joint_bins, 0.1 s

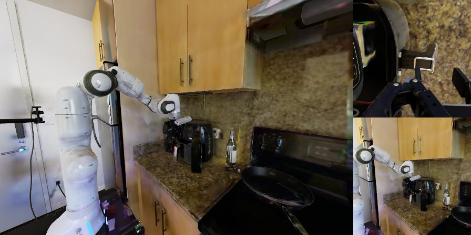R joints 8 1 -2 -117 3 127 -90, 588 72 229, 14 3 -99, -99 -3 -14, 49. Camera 32 -641 528, 61 78 -15, 79 -62 -2

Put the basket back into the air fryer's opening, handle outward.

128 128 128 128 128 128 128 142
